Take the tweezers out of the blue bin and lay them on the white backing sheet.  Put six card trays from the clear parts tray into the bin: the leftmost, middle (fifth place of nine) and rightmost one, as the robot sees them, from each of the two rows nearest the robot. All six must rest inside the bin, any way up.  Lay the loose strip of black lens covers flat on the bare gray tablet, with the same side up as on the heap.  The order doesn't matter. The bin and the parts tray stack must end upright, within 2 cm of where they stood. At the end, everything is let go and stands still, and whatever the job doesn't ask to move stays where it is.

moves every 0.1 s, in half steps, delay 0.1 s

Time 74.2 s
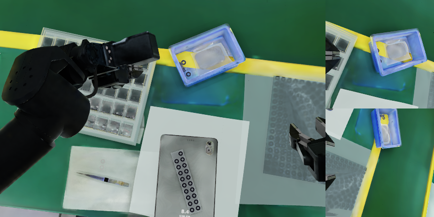C577 R569693281485577563597500523044e634606201 L492708316543587524522516404002e424651235

L618494542510482499499
L618494540508482499499
L612492538508484499499
L604494535508484499499
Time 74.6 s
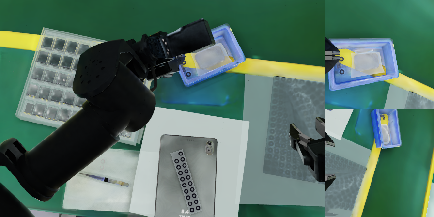C577 R569693281485577563597500523044e634606201 L514707324539585536534522409002e444653241

L585498528504490500499e572482538
L572498524e550476544
L538516525
L527536514
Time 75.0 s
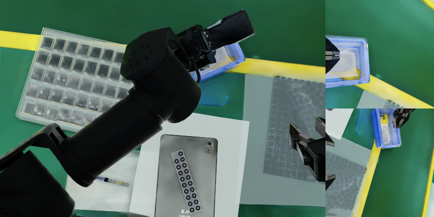C577 R569693281485577563597500523044e634606201 L528709329538584539538524411002e456651247

L510554503
L504552502e499494512
L500532500e491494515
L495506507
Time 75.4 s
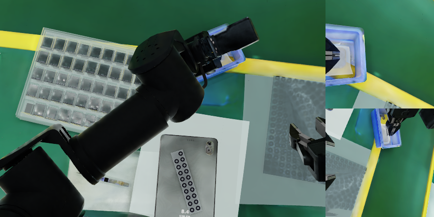C577 R569693281485577563597500523044e634606201 L529719329538584538538523411002e459650248

L501494506
L502496504
L502498504
L502498504
